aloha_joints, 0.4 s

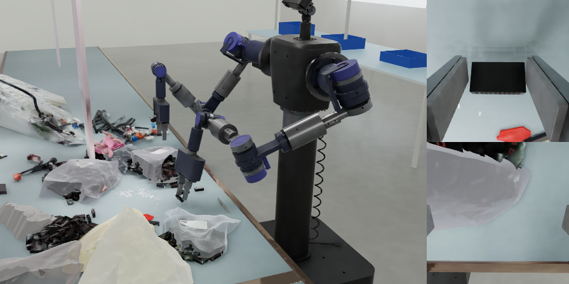R joints 119 -70 -68 -105 12 138 -5, 421 -467 123, 1 0 -100, 1 -100 0, 90. L joints 24 88 -3 -79 -50 89 75, 471 34 42, 27 6 -96, -20 98 0, 39. Camera 941 1674 883, -32 -88 -34, -94 34 0
[0.422, 1.527, -0.053, -1.375, -0.881, 1.558, 1.316, 0.43, 2.073, -1.220, -1.185, -1.834, 0.211, 2.414, -0.082, 1.00]

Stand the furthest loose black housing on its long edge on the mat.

[0.451, 1.473, 0.100, -1.551, -0.634, 1.533, 1.296, 0.40, 2.073, -1.220, -1.185, -1.834, 0.211, 2.414, -0.082, 1.00]
